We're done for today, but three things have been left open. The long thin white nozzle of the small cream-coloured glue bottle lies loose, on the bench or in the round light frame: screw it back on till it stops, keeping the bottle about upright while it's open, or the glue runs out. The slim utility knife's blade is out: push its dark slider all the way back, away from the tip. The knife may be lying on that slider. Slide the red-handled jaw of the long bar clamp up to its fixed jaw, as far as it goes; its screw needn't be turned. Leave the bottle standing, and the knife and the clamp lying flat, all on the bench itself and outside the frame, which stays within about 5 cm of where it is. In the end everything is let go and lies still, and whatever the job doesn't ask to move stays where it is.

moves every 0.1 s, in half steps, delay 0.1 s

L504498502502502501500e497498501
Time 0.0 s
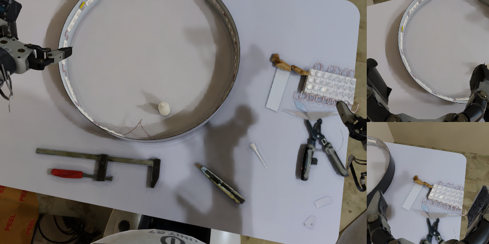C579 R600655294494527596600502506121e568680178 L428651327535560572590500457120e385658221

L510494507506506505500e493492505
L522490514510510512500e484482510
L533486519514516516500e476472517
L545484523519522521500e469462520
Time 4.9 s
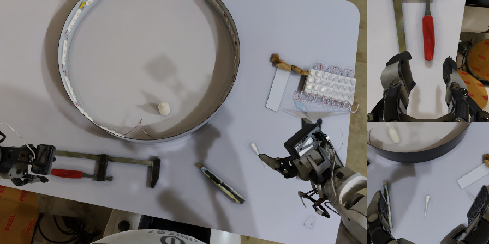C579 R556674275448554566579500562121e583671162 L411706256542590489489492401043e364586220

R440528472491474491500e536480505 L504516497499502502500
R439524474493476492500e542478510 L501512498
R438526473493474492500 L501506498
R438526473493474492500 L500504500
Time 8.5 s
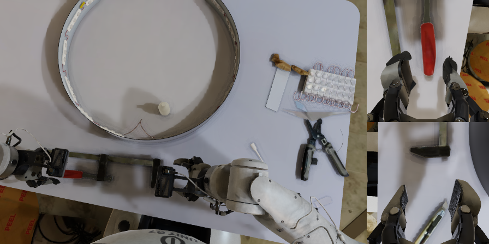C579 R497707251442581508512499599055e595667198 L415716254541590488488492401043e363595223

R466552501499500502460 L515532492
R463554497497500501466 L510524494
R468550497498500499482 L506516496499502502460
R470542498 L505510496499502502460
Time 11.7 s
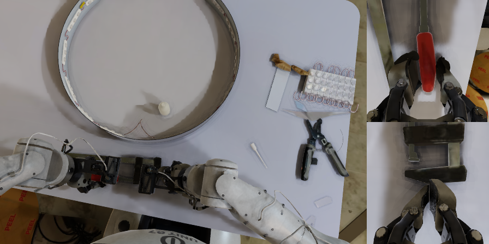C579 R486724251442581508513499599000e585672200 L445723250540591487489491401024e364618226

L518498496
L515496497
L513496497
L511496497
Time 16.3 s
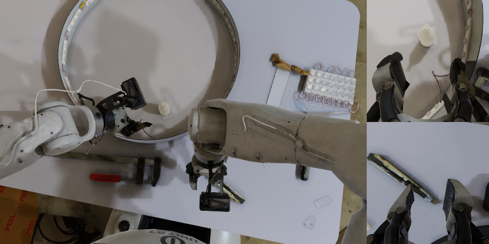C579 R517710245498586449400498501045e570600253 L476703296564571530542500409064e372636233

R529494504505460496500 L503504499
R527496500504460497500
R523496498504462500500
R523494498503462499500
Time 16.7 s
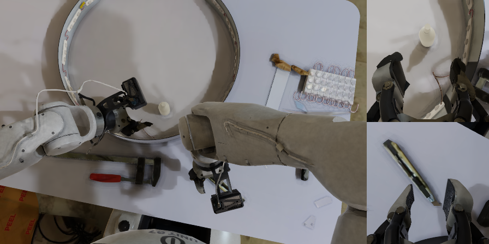C579 R522709245513587453404499473045e561593254 L476703296564571530543500410064e372636233

R523492498502462501500
R522494500502462501500
R523494498503462499500
R514496498503476499500
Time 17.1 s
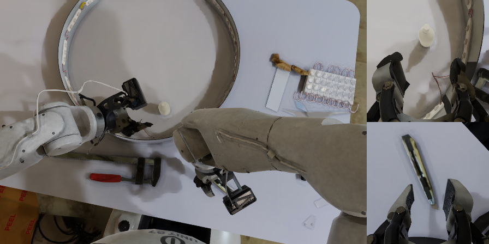C579 R526708245524588459415499447045e557589253 L476704296564571530542500409064e372636233

R513496497502480501500
R513498500502478501500
R513496500502476501500
R513496500502476501500
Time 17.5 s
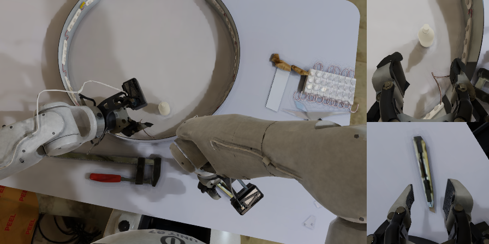C579 R529707244531588465425499434045e555587252 L476704295564571530542500409064e372636233

R513496500502476501500e504494497
R509498500502484501500e507500499
R504498497501490503500
R503500499501490503500
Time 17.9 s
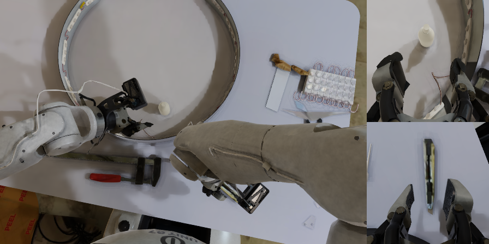C579 R531707244535589470435500424045e555585252 L476704296564571530542500409065e372636233

R502498501502494501500
hold
hold
hold
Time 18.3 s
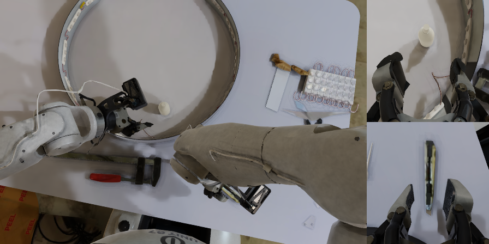C579 R532707244536589472437500422045e555585252 L476704296564571530542500409065e372636233

hold
R488510510504500506462
R480522517506500510462
R469536525509500513474
R465542529512502515494
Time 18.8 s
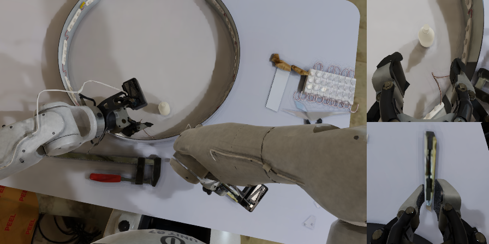C579 R530708246533591474438500422013e555586252 L476704296564571530542500409065e373636233

R478528520508502511500
R484524514507500508500
R482528518507500508500
R483528516506502510500e512528508
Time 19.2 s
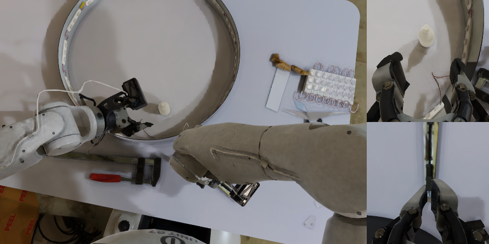C579 R524715251524595481438500422005e555590253 L476704296564571530542500409065e373636233

R489518508504502506500e513522505
R495518502
R496520503
R498520504
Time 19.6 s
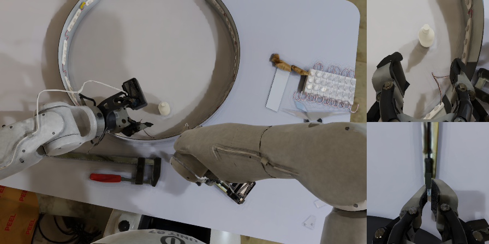C579 R522719252521596483437500422005e556594254 L476704296564571530542500409065e373636233

R499514502
R500514500
R502516501
R500512500
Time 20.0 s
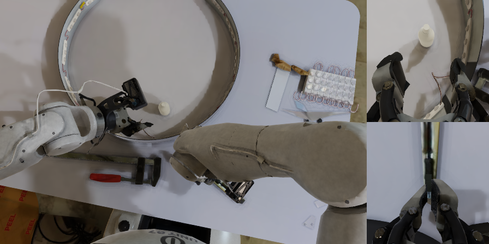C579 R521722253520596483437500422005e556596255 L476704296564571530542500409065e373636233

R500510500
R500510500
R500510500
R500508500e508512502
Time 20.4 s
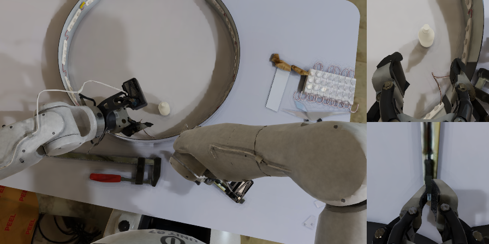C579 R521723253521596483437500422005e555597255 L476704296564571530542500409065e373636233

R500508500e508510502
R500508500
R500508500
R500508500
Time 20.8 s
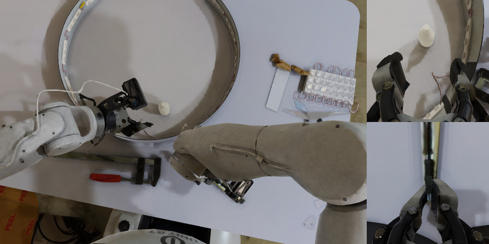C579 R521723253521596483437500422005e556598255 L476704296564571530542500409065e373636233

R500508500
R500508500
R500508500
R500508500
R500508500
R500508500
R500508500
R508508493
R515508488
R527508478
R538508470
R541508467
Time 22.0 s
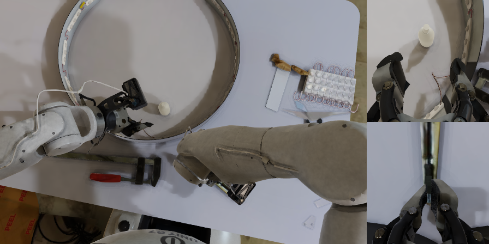C579 R523723252520597484437500422005e558597255 L476704296564571530542500409065e373636233

R541508467
R543508468
R544508466
R540508471
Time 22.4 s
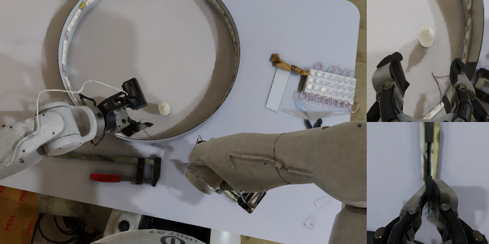C579 R529723247520597484437500422005e562596254 L476704296564571530542500409065e373636233

R535508475
R529508479
R527506482
R527496482
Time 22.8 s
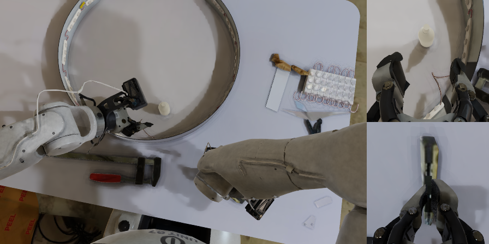C579 R533723243519597484437500422005e565594253 L476704296564571530542500409065e373636233

R531486480
R511466492497500496540
R490448511497500496540
R479452519497500496528
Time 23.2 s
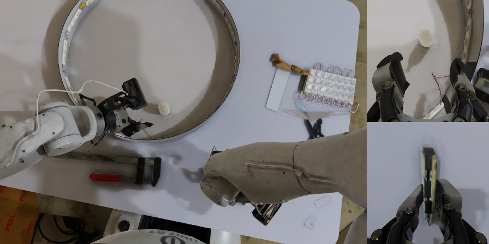C579 R537718240521596482437500422026e567591252 L476704296564571530542500409065e373636233

R478462520496500494509
R486480513
R493494510
hold
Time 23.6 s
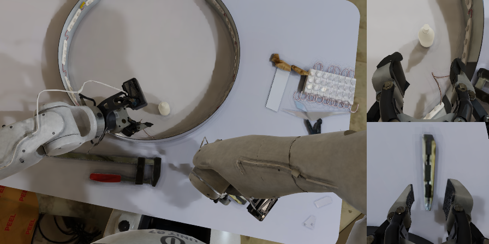C579 R533712242524595480437500422044e565587251 L476704296564571530542500409065e373637233

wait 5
R504500505502502501491 L507508504
R509502509503504504491 L514516507
R520504519505508507494 L528528512
R529506526507512508500 L536538518
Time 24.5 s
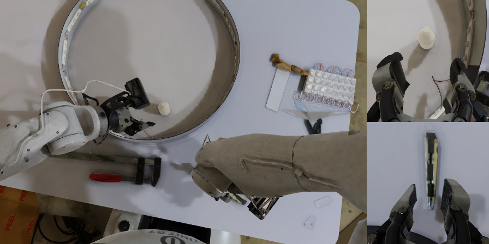C579 R534712244522596481436500423037e567587251 L478706297564571530542500409065e375639234

R536506532509516509500 L539542520
R535508533509516509500 L539542520
R536508534509516509500 L534536517
R535508536512516508500 L527530514
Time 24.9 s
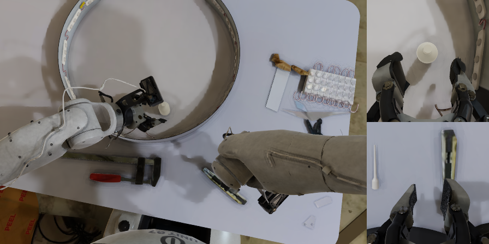C579 R540714249515598484430500429036e574586248 L485713300564571530542500409065e381647237

R537506537512516508500 L517520511
R535506536512516508500 L512512506
R536508539512518508500 L507504504500500500460
R537508537512516508500 L502502501500500500460
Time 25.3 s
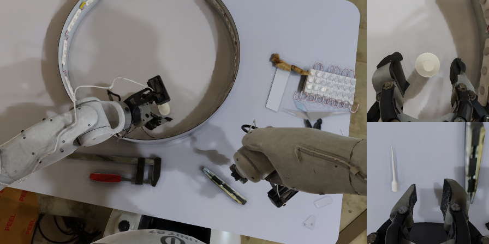C579 R547715257507599491421500438036e584586244 L489718302564571530542500409059e386651239

R537508537512516508500 L500500500500500500460
R537506537512516508500 L500500500500500500466
R535506533511516505500 L500500500500500500468
R532506530511514505500 L500500500500500500468
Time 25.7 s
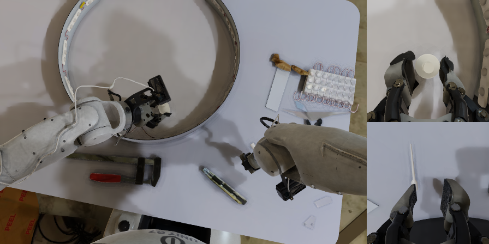C579 R554717264501600498415500447036e591587240 L489718302564571530542500409033e386651239

R520504522507508504500 L500490500500500500468
R514502512504506502500 L500480500
R506500505 L505452498
R504502502 L510432498
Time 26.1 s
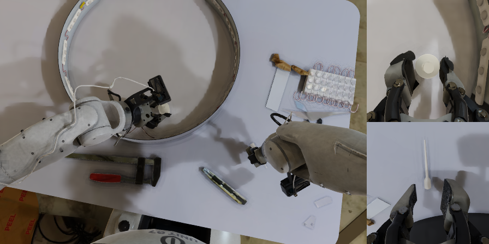C579 R557717268499600502413500452036e594588238 L489716301564571529542499409033e385650239

L509446500
L510456498
L509460496
L513454496
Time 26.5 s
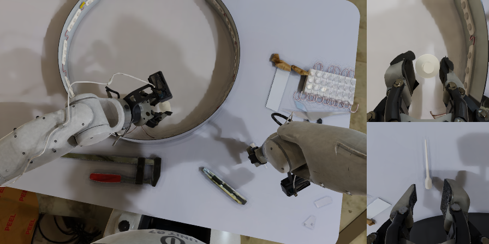C579 R557717268498600503412500452036e594588238 L491706301564571529542500409033e384648240

L511462497
L508470497
L504480500
L502484501
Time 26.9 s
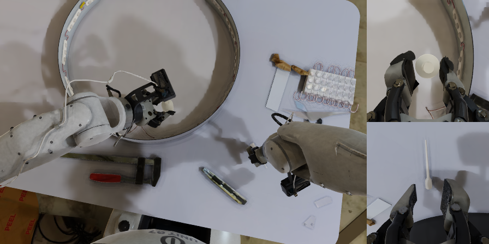C579 R557718268498600503412500452036e594588238 L493700300564571529542500409033e384647241

L503484499
L504482500
L504482500
L504482500
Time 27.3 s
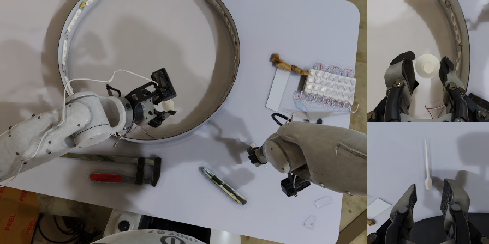C579 R557718268498600503412500452036e594588238 L493698299564571529542500409033e384647242

L505482498
L503486499
L502490501
L499494502
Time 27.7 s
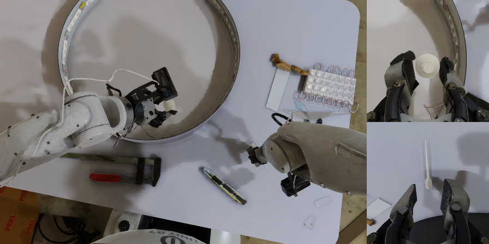C579 R557718268498600503412500452036e594588238 L494696299564571529542500409033e384646242

L499496502
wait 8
L511490492500498500490
L521480486500494500490
L545466474500490500490
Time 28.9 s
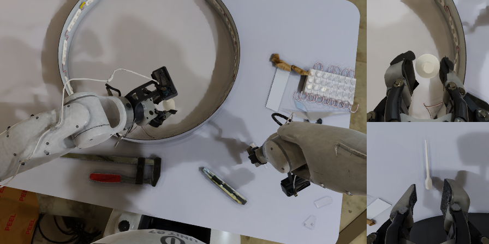C579 R557718268498600503412500452036e594588238 L494694299563571531544500410033e385647242

L558458465500486500490
L570474455499488497490
L571496453501488498490
L550510463498490499490
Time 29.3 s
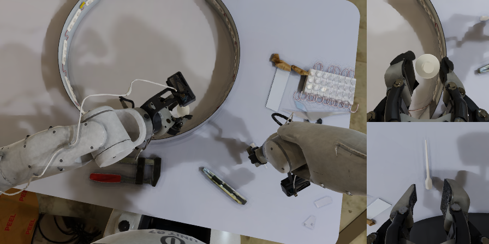C579 R557718268498600503412500452036e594588238 L503688294560571537552500415033e391651245

L550514463499492497490
L551524466500488500490
L550528458497490501490
L546538463497490501490
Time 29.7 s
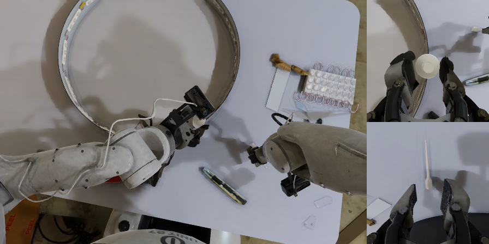C579 R557718268498600503412500452036e594588238 L514691287556570544561500421033e402659245

L546548467497488501490
L537546467497492501490
L532550472497494501490
L532560476499492502490
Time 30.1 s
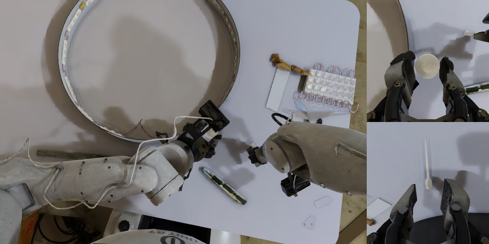C579 R557718268498600503412500452036e594588238 L522698282553570547567500425033e411664244

L528558476499494502490
L523558478497496501490
L518562482497496501490
L511558488e517522462
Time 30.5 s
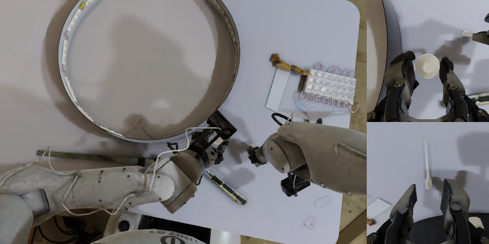C579 R557718268498600503412500452036e594588238 L528709279551570550570500429033e416668240

L502546492e511518465
L499532497
L499524497
L501514498
